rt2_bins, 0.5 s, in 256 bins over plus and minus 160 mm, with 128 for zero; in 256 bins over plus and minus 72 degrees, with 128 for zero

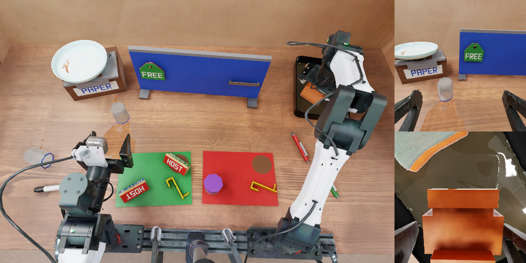R 505 -428 59, 21 -18 -96, -69 -72 -2, 95. L 242 235 179, 99 -8 -8, -8 -100 4, 95. Camera -47 1 799, 45 0 -89, 1 -100 1

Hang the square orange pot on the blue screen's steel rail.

0 128 128 128 128 128 128 0 128 128 128 128 128 128 0
